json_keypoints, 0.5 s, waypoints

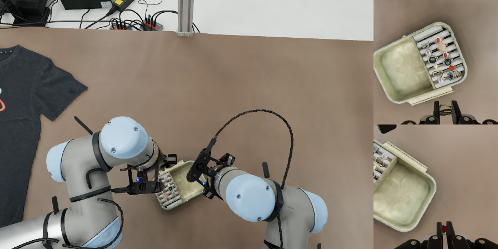R 388 -121 106, 39 9 -92, 82 -49 30, 9. L 394 38 102, 5 -15 -99, -10 98 -16, 18. Camera 211 -28 844, 40 -1 -92, 3 -100 3
{"right": {"points": [341.3, -131.9, 215.8, 376.5, -113.6, 101.6, 400.2, -127.7, 110.3]}, "left": {"points": [387.8, 56.5, 220.1, 391.7, 57.3, 98.7, 395.4, 19.5, 104.6]}}

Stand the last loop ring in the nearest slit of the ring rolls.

{"right": {"points": [287.2, -143.7, 194.6, 343.2, -110.0, 93.5, 356.2, -124.5, 97.9]}, "left": {"points": [386.3, 53.7, 199.1, 353.6, 34.5, 84.8, 363.4, 16.9, 86.7]}}
